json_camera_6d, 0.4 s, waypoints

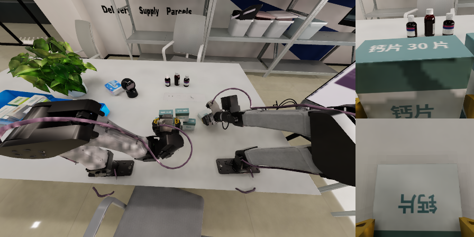R 194 -11 638, -36 -2 93, 85 -43 31, 64. L -57 8 527, -2 -75 66, 100 1 4, 79. Camera 547, 1 -58 -82
{"right": {"position": [0.194, -0.011, 0.638], "rotation": [-0.396, -0.903, -0.169, 0.846, -0.430, 0.314], "gripper": 0.064}, "left": {"position": [-0.057, 0.008, 0.527], "rotation": [0.032, -0.659, -0.751, 0.999, 0.006, 0.038], "gripper": 0.079}}

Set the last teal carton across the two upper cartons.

{"right": {"position": [0.209, -0.014, 0.591], "rotation": [-0.590, -0.801, -0.100, 0.760, -0.593, 0.267], "gripper": 0.056}, "left": {"position": [-0.065, 0.019, 0.510], "rotation": [0.012, -0.652, -0.758, 1.000, 0.030, -0.010], "gripper": 0.080}}
